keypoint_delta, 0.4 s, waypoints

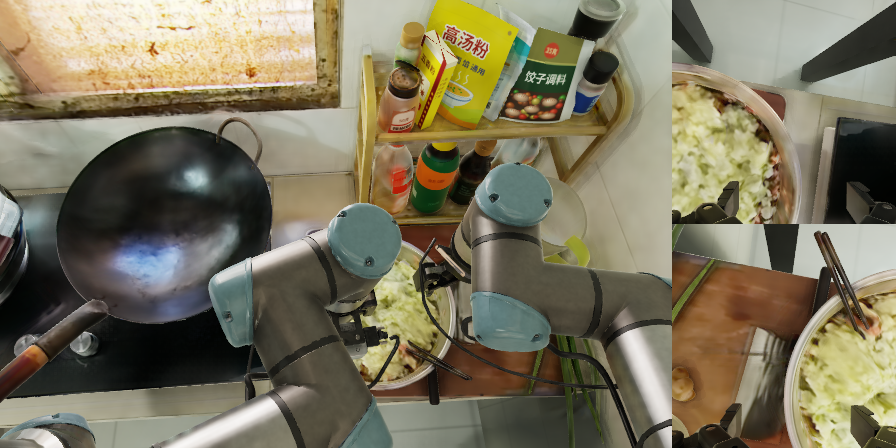R 198 742 253, 0 100 0, -98 0 -18, 88. L -31 723 186, -20 98 -3, -96 -20 -19, 88. Camera 911, 0 90 45, 100 0 0

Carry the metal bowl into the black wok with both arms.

R500500500 L504502498499498500499499500
